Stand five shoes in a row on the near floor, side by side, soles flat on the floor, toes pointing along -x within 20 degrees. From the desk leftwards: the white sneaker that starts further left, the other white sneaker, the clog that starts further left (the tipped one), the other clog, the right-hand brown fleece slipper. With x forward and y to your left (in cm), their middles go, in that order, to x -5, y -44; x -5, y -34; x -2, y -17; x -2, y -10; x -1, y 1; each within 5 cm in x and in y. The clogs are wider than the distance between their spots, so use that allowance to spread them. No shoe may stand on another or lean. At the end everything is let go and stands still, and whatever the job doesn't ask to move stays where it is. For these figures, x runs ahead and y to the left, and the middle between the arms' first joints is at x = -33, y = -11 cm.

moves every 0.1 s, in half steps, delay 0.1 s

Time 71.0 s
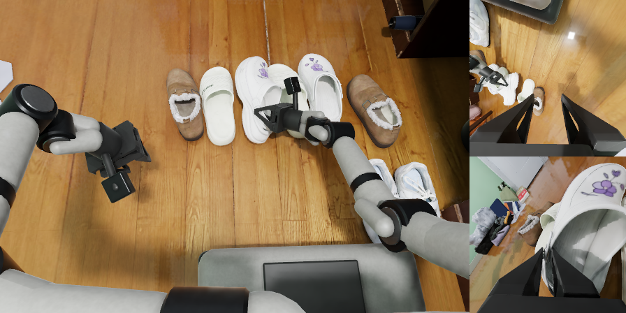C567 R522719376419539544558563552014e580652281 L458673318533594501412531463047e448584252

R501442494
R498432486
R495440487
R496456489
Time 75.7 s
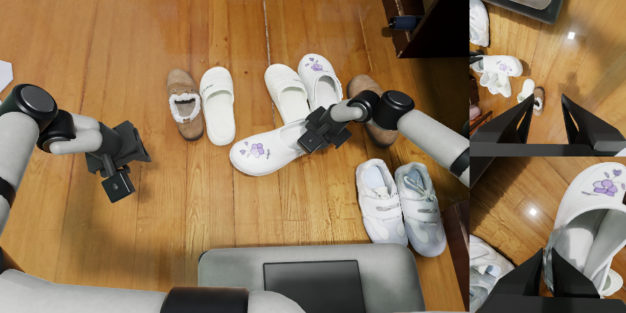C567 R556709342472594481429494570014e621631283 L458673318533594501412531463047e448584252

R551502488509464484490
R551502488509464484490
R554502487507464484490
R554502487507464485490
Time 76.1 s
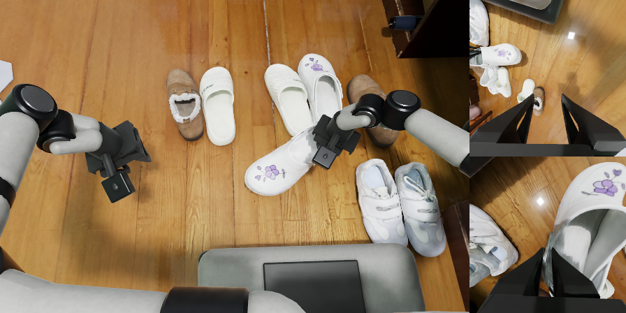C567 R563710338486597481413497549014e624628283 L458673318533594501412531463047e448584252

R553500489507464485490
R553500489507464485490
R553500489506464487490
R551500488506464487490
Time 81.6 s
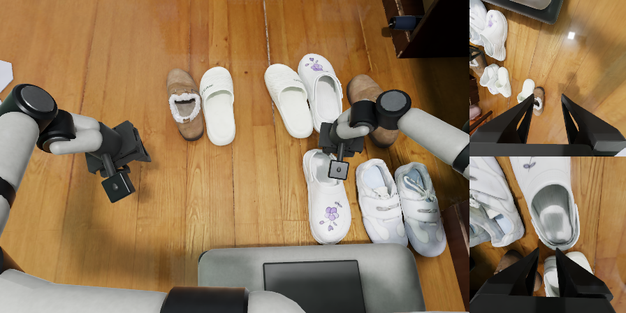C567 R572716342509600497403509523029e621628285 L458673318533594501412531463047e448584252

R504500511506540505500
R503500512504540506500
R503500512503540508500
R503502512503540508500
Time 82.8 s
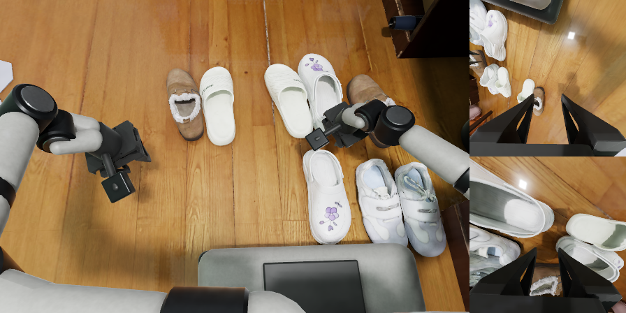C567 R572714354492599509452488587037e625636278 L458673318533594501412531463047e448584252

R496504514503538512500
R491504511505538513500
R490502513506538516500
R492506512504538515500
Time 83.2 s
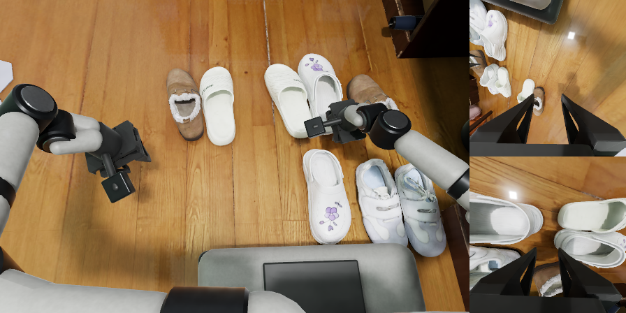C567 R572714358488598517478481596038e624640275 L458673318533594501412531463047e448584252

R495506511504538515500
R491504511504538515500
R491506511504536515500
R492506512504536515500
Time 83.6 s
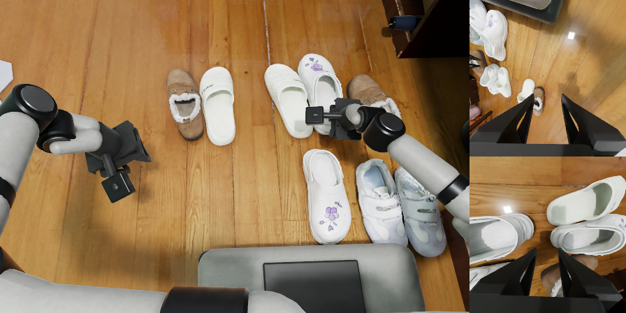C567 R572714362484595525506476597038e621646273 L458673318533594501412531463047e448584252

R493506510505538518500
R493504510505538518500
R492506508503536517500
R492508508503536517500
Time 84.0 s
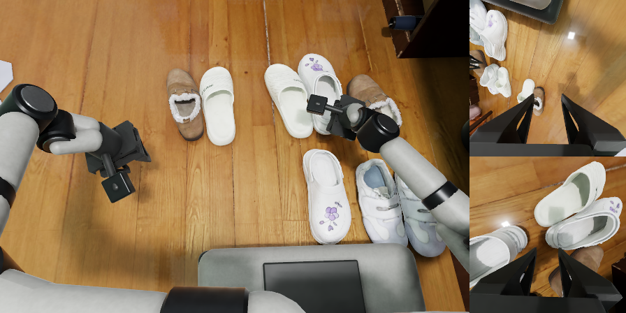C567 R572714365482592534534473590038e616652271 L458673318533594501412531463047e448584252

R491506509505538518500
R492508508505538518500
R491508505503536519500
R493508506503536519500
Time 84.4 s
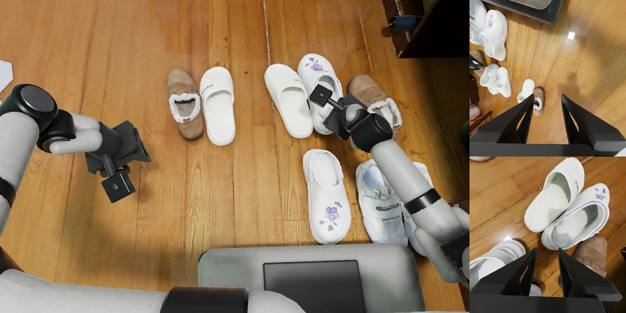C567 R572715368482588543558474577038e608658268 L458673318533594501412531463047e448584252

R492506508504536520500
R490508507504536521500
R491510505503534523500
R491510505504534521500
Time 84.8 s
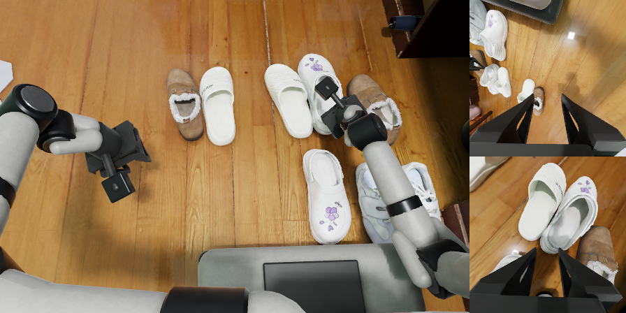C567 R571715371483584551576479561038e599663265 L458673318533594501412531463047e448584252

R491512505504534521500
R489512506505534524500
R490510509504534526500
R489516504501532527500
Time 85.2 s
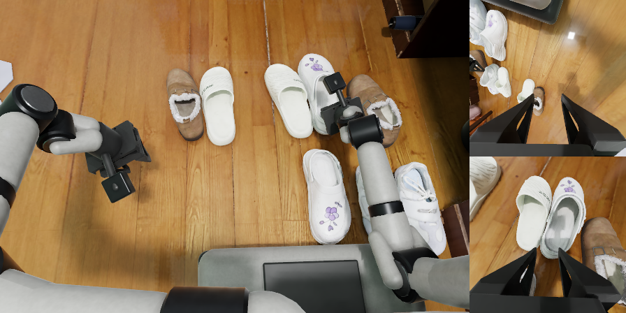C567 R571715375485579560593490537038e586665263 L458673318533594501412531463047e448584252

R489514500501518518500
R491512500502516516500
R496514505502524521500
R497514501501522518500
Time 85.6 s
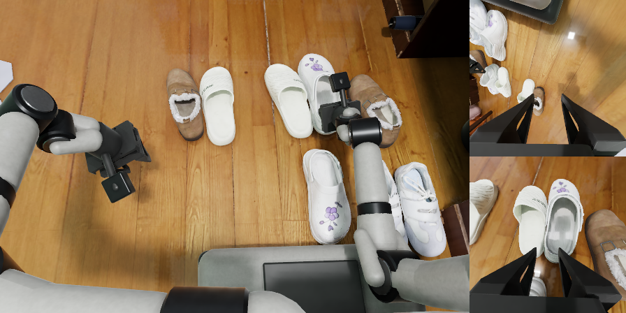C567 R571716376484575564598502521038e577665262 L458673318533594501412531463047e448584252

R490512498499514513500
R495510498499506508500
R500510496
R501508494
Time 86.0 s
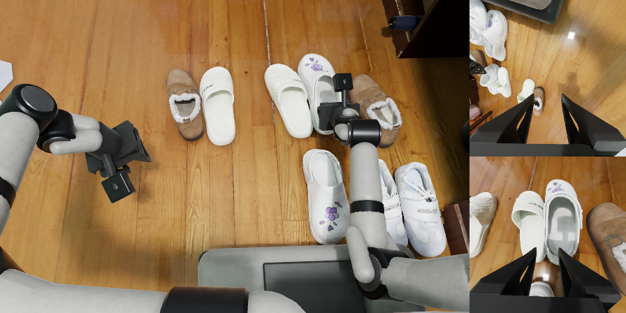C567 R570717377485574566599509513038e573664263 L458673318533594501412531463047e448584252

R500508496
R500508496
R500508496
R500506496
R500504496
R499504497
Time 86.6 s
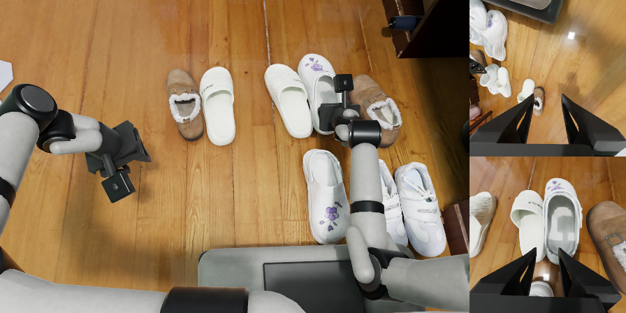C567 R570718377484574566599510513038e573664263 L458673318533594501412531463047e448584252

hold
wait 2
R496512509
R494522517
R493532530496500498500
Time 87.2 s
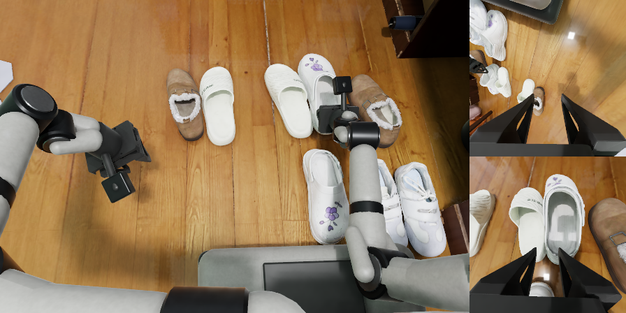C567 R570721376484575565599510513038e573663264 L458673318533594501412531463047e448584252

R491526549
R489516554
R488514547
R493508536
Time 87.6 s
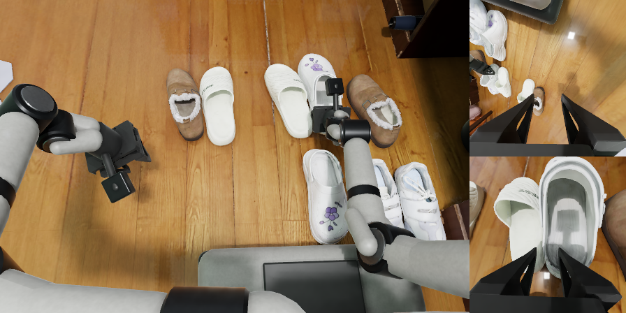C567 R568730382484576563599511513038e573657274 L458673318533594501412531463047e448584252

R495506526
R501498518501502498462
R504496506499502497462
R505496502499502497476
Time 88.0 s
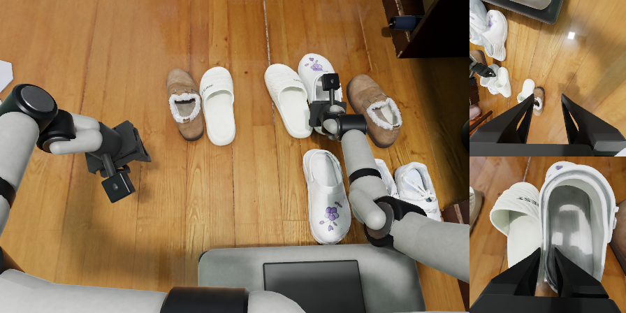C567 R567731387484575565599510513019e575651282 L458673318533594501412531463047e448584252

R501502498498500499486
R499504497498500499487
R501500498498500499491
R501500498500500500491
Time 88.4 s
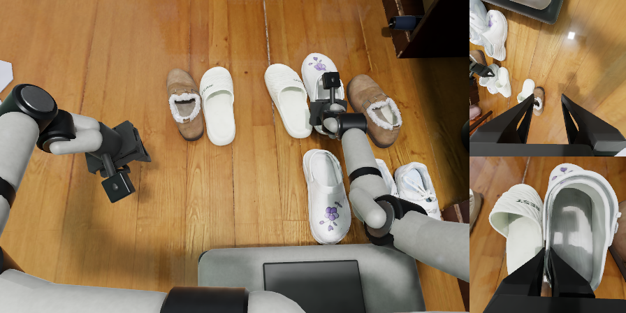C567 R567731388484575565599510512009e575650282 L458673318533594501412531463047e448584252

R502502496498500499491
R503490493
R504476491
R502454490
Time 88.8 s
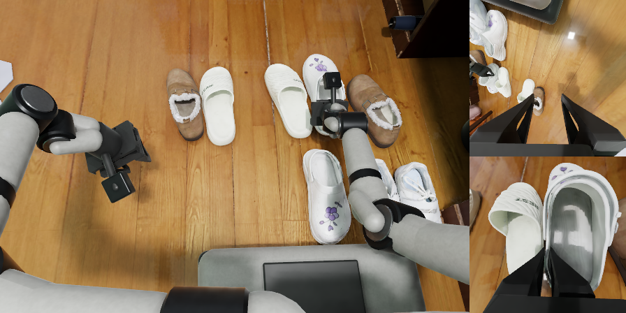C567 R568730386485576563599510511009e574652280 L458673318533594501412531463047e448584252

R501432494
R500434500506498501491
R502444505506498501491
R500468504
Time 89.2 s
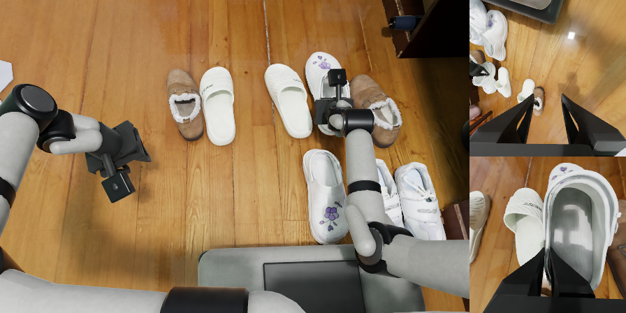C567 R568721383484577562599511511009e572658272 L458673318533594501412531463047e448584252

R501482507
R502490505
R500486509
R500488509
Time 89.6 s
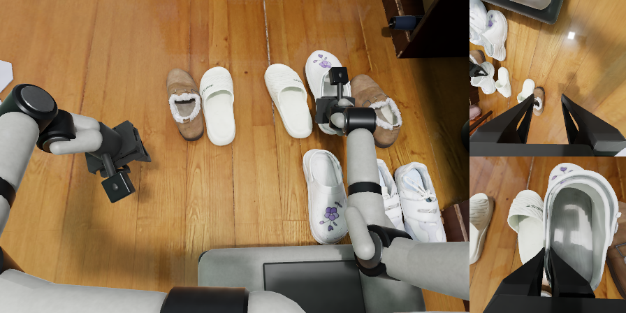C567 R568720382484577562599512511009e572659271 L458673318533594501412531463047e448584252

R498488510
R499488508
R500490509
R499492506
R501496503
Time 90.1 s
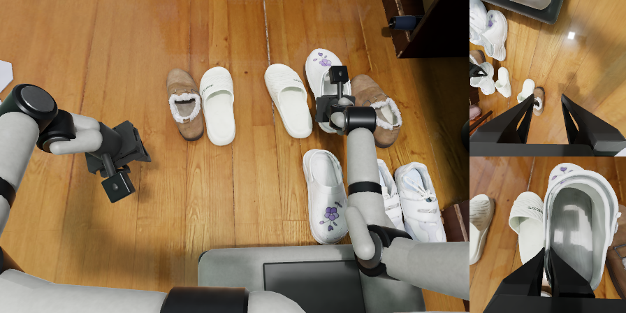C567 R568719383484576563599511512009e572659271 L458673318533594501412531463047e448584252

hold
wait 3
R509492489501496498491
R518482480502492495492
R532470457500484489492
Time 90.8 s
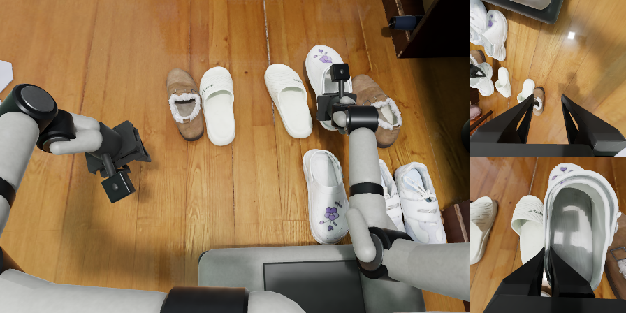C567 R569715383483574565598510515009e574660270 L458673318533594501412531463047e448584252

R540466439497476483491
R536470435496472479492
R530478437496470474491
R513482442494468473492
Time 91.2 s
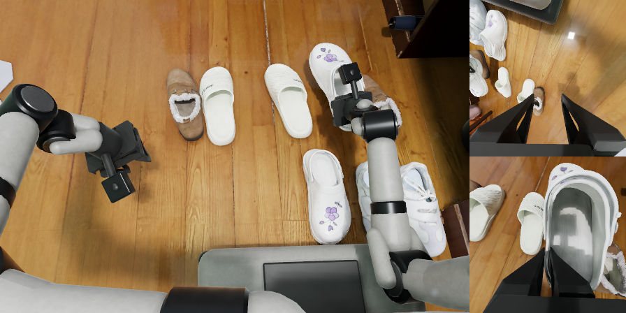C567 R574705374480576562594498533009e586666262 L458673318533594501412531463047e448584252

R508486447494470475491
R503486455494470475491
R502480466497470472491
R496480470496468474491
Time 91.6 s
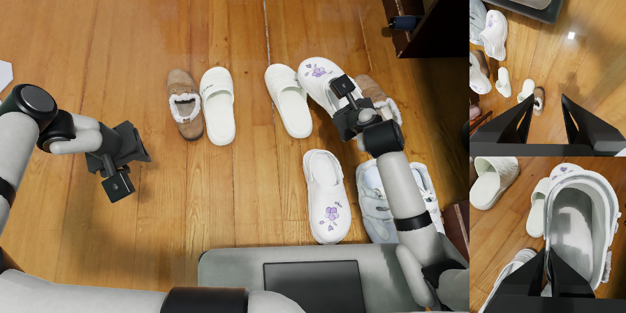C567 R572703363479582554582485555009e602665258 L458673318533594501412531463047e448584252

R498484471496470474491
R498488475496470474491
R495488478495470476492
R494488480497470477492
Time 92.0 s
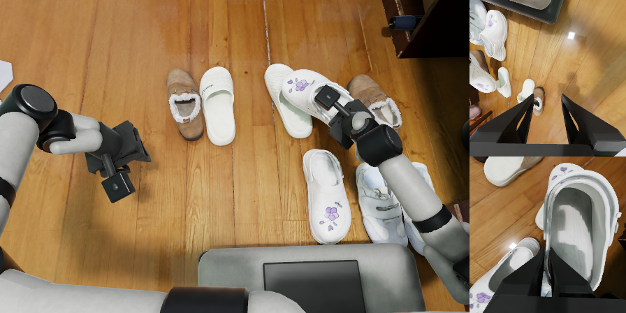C567 R568701356480587546563475574009e614659261 L458673318533594501412531463047e448584252

R495486482497470477491
R492490483497470477491
R490492487497468477492
R492492492496468479491
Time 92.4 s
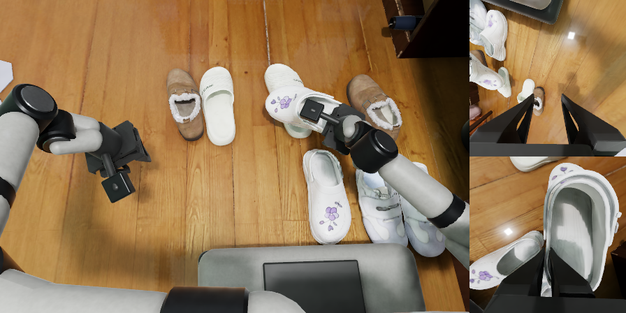C567 R563699350483591538539471587009e622650267 L458673318533594501412531463047e448584252

R495496491496468479491
R496494494498468479491
R494496493497466481491
R494498495495466482491
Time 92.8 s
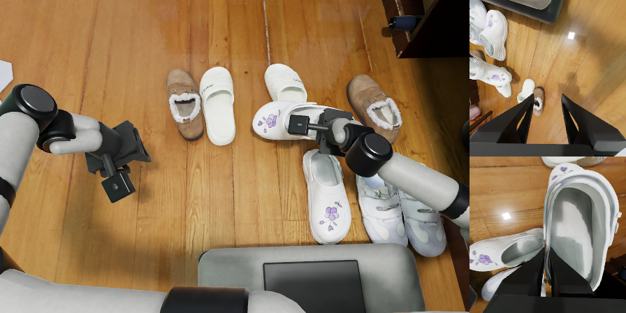C567 R558699345486594530511471595009e625640273 L458673318533594501412531463047e448584252

R495498496495468482492
R495496496497466483492
R494498495498466486491
R497500497498466486491
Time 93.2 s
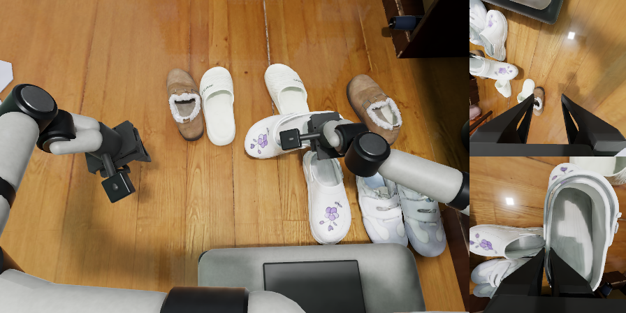C567 R555700342489597522482476595009e626633278 L458673318533594501412531463047e448584252

R498502495496466485491
R498500495495466487491
R498500495496466489491
R499500493496464489491
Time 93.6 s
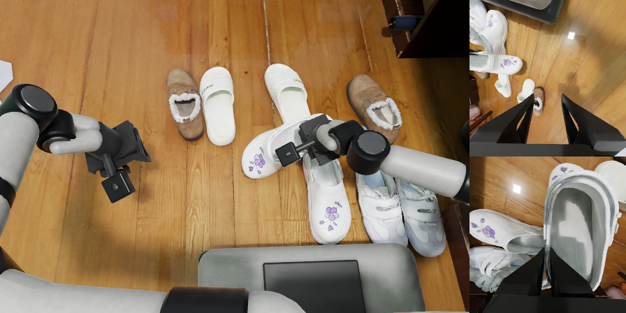C567 R553701338492598516458482589009e626628280 L458673318533594501412531463047e448584252

R501504492496464489492
R501504492495464491492
R501504492497464492491
R501502492496464494492
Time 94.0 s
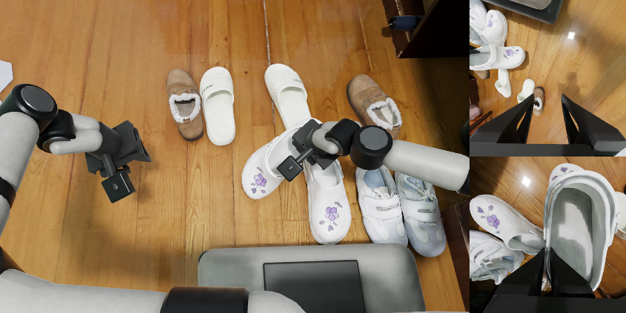C567 R551701334494599510430489571009e626624282 L458673318533594501412531463047e448584252

R502504490494464493492
R503504488496466494491
R499504487496464494492
R498504486495462496491
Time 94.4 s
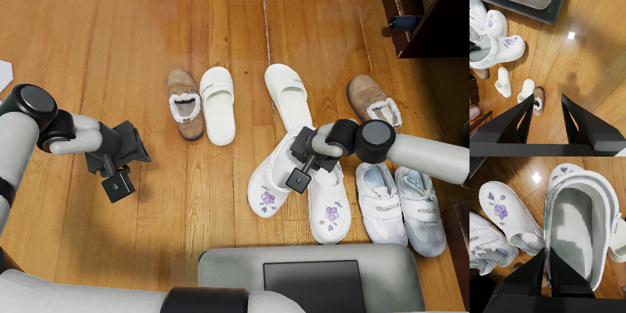C567 R551702331497600505415495553009e626621283 L458673318533594501412531463047e448584252

R499504488498464495492
R493502486497464497492
R488502484497462497491
R489506484497464497491
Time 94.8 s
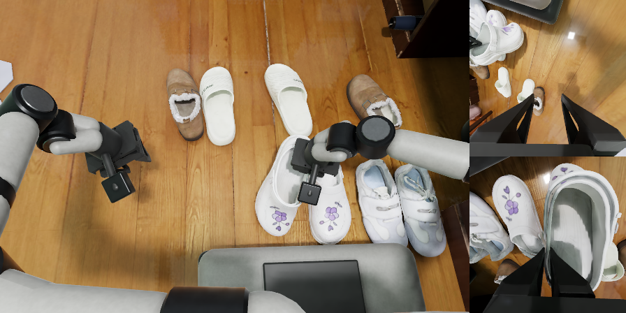C567 R551704325501600501403500523009e625619284 L458673318533594501412531463047e448584252

R491510485499466497492
R492526494498476499491
R492540503499484502492
R492556518
